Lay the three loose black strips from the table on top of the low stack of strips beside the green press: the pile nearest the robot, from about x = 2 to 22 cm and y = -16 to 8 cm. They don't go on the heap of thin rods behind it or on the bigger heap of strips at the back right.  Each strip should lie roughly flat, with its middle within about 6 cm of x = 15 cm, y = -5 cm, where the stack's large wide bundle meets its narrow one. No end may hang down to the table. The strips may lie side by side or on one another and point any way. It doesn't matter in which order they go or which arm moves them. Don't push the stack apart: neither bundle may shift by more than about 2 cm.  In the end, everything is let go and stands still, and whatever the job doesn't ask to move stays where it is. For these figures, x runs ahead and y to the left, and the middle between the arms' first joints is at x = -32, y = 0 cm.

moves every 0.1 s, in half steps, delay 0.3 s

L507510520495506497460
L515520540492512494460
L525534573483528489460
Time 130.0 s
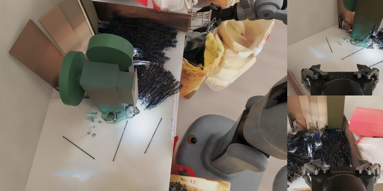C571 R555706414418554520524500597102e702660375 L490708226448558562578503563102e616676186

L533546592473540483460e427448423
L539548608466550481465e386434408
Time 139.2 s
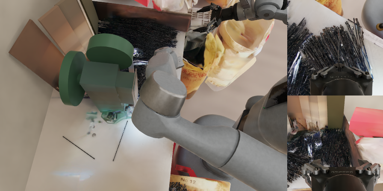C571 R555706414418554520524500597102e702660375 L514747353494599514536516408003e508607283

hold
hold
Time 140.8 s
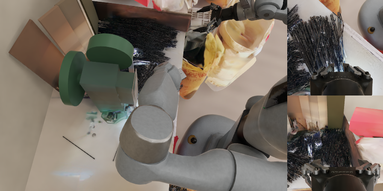C571 R555706414418554520524500597102e702660375 L516738325495599512556512418025e500601255

L461504379499466493500
L449510381499464493500
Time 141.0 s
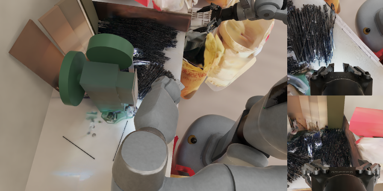C571 R555706414418554520524500597102e702660375 L515739311497599511566510426025e499599244

L426512403501466492500
L408516415501466492500e515490440
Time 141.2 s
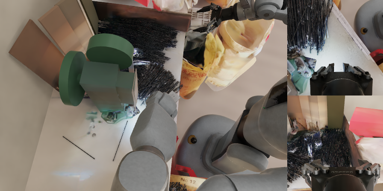C571 R555706414418554520524500597102e702660375 L510740296499599510577507437025e500597230

L376520452502468496500e504498483
L367524476503470497500
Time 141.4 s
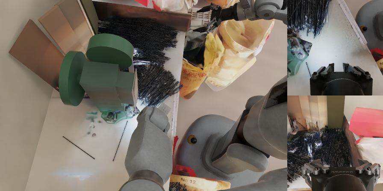C571 R555706414418554520524500597102e702660375 L506741288502599510583504444025e501596224

L378532501502474499500
L398536512500480500500
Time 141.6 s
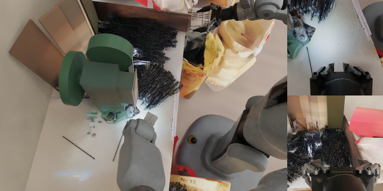C571 R555706414418554520524500597102e702660375 L492743282504599512590502456025e502597220

L435534518501490502500
L460532508
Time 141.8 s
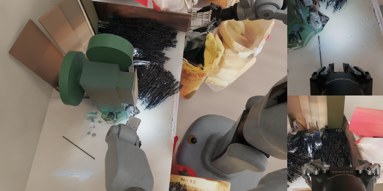C571 R555706414418554520524500597102e702660375 L484746282504599512593501462025e501600222

L487520503
L494506502
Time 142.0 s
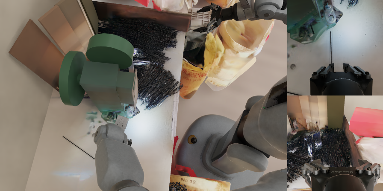C571 R555706414418554520524500597102e702660375 L477750284503599513594502466025e500603226

L495498504
hold
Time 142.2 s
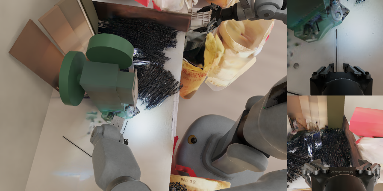C571 R555706414418554520524500597102e702660375 L475752284503599512594501466025e499605227

hold
hold
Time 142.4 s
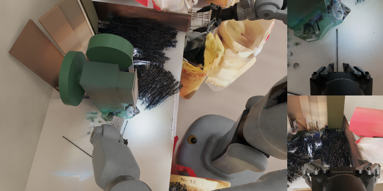C571 R555706414418554520524500597102e702660375 L475752284503599513594502466025e499605227

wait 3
L500504500500500500494
L498508501500500500494
L498508501
L498508501
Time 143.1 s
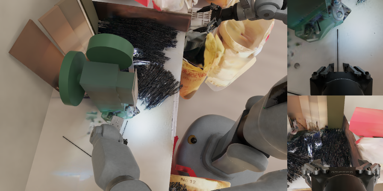C571 R555706414418554520524500597102e702660375 L475753284503599513594502466022e499606227

L497508500
L499510498
